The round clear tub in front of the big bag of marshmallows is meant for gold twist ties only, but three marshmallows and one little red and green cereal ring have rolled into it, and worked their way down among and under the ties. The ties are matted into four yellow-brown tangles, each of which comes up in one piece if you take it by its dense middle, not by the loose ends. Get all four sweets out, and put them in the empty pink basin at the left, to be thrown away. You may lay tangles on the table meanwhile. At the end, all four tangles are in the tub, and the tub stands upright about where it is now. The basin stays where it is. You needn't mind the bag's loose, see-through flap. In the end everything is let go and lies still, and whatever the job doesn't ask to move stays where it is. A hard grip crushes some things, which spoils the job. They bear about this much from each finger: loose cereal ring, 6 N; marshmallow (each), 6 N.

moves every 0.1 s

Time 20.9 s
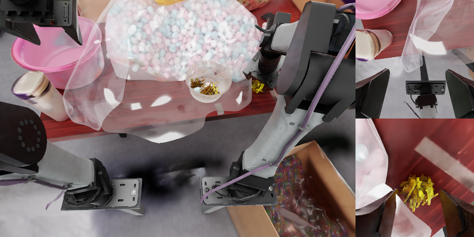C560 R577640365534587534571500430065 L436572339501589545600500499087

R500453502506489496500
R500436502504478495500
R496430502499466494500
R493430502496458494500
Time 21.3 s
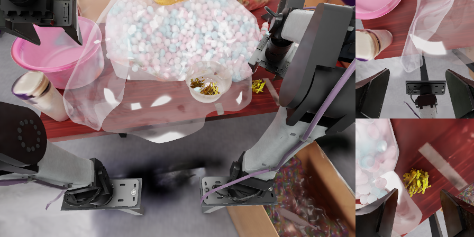C560 R578625366530585542583498445065 L436572339501589545600500499087

R479445495491453493500
R466459489489450493500
R451475483487449493500
R439483483488448494500
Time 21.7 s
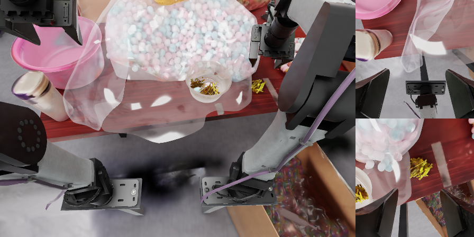C560 R569616365515590541599489488065 L436572339501589545600500499087

R434485484489448494500
R435484485491449494500
R438484486492450494494
R439486486493451494494
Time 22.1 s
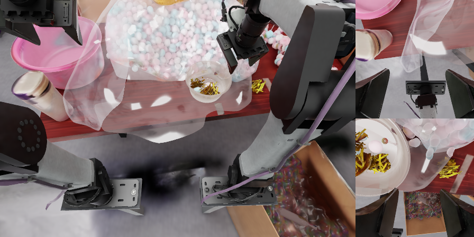C560 R548615362500594533591486540062 L436572339501589545600500499087

R440490485492452495492
R441496484491452495500
R449500486491458495500
R457505488491464496500
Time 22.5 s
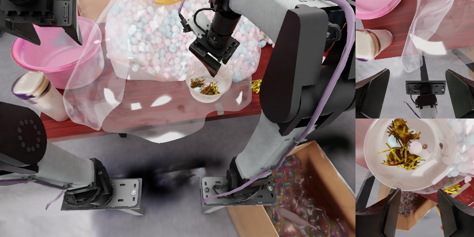C560 R530614359492597523562487577057 L436572339501589545600500499087

R475504491493477497500
R487500495496487499500
R495497497498494500500
R496497498499496501500
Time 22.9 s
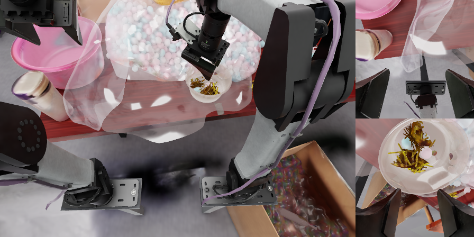C560 R526615358491598517551489585057 L436572339501589545600500499087

R495497498499497501500
R495498498
R496498499
R496499499
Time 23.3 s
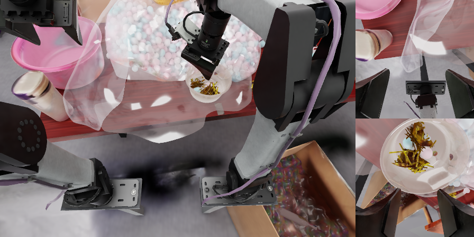C560 R526615357490598517550490586057 L436572339501589545600500499087

R497500499
R498500500
hold
hold
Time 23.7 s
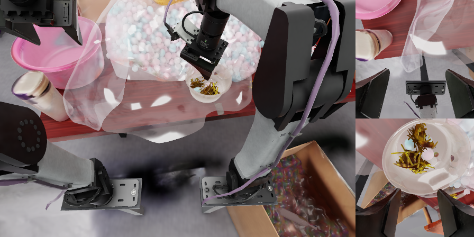C560 R525615357490598516549491587057 L436572339501589545600500499087

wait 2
R500506499498500499500
R499512498496500499500
R499520497493500498500
R499525496492501497500
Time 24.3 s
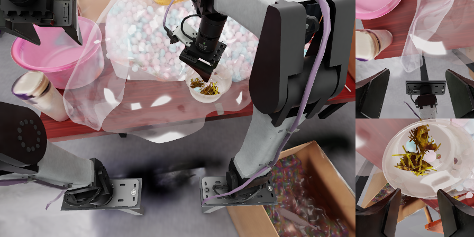C560 R525618357491599512549494587057 L436572339501589545600500499087

R499527496491501497500
R500527496491501497500
R501526497491501497500
R502525497492501497500
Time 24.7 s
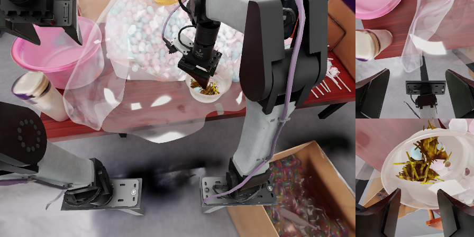C560 R524627356493600502548502588057 L436572339501589545600500499087

R502522498493501498500
R501518498494501498500
R501515499495501498500
R501513500496502498500
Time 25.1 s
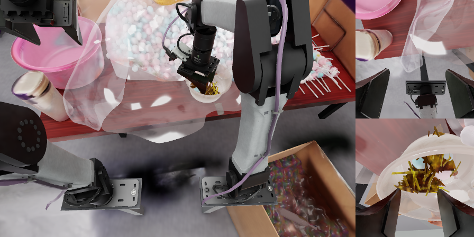C560 R524633356495600495548507587057 L436572339501589545600500499087

R501510500497501499500
R501508499497501499500
R501505499
R501503499
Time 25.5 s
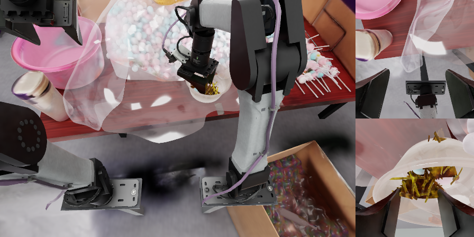C560 R524635356496600493548509587057 L436572339501589545600500499087

R501502499
R501501499
R501501499
R501501498
R501501498
R501500498
R501500498
R501500498
R501500498
R501501498
hold
R501502499501501499500
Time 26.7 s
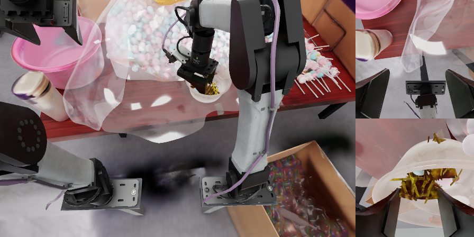C560 R524635356496600492548509587057 L436572339501589545600500499087

R501504499
R501505499502501498500
R501506499503500498500
R501505501503500498495
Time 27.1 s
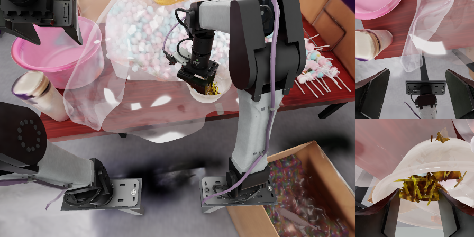C560 R525637354496599490549510586056 L436572339501589545600500499087

R500503504504499499495
R500501506505499499494
R500501506505499499494
R500501506505499499494
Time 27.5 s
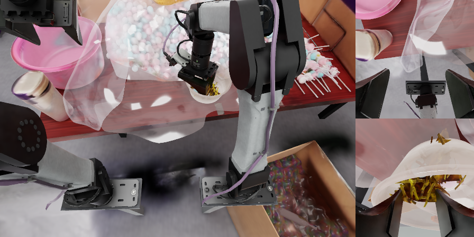C560 R525637354496599490549510586048 L436572339501589545600500499087

R500500506505499499494
R500499506504500499494
R499499506504500500495
R499499506504500500494
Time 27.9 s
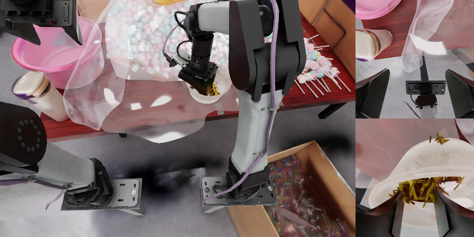C560 R525637354498600491549509587044 L436572339501589545600500499087

R498499505503500501494
R498498504503500501495
R498499504502500501494
R498499504502500501495
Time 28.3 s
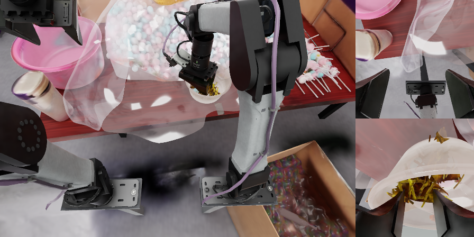C560 R525637354498600492549507587040 L436572339501589545600500499087

R499499503501500501494
R499499502501500501507
R499499502
R499499500500500500507
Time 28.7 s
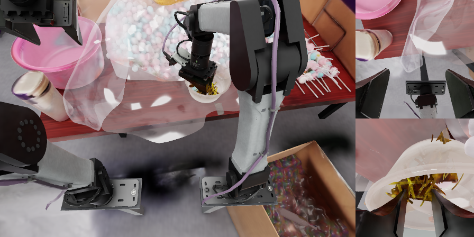C560 R525637356498600495549506587036 L436572339501589545600500499087

R500499498
R500499498
R500499498499500500507
R500499498
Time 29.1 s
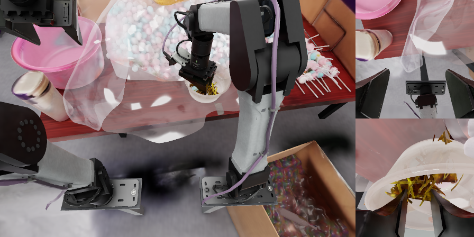C560 R525638356498600495549505587033 L436572339501589545600500499087

R500499498
R500499498499500500507
R500499498
R500499498
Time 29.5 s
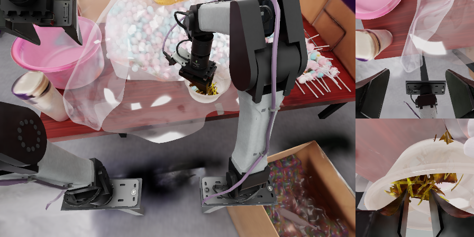C560 R525638356498600495549505587030 L436572339501589545600500499087

R500499498499500500507
R501499498
R500499498
R500499498499500500507
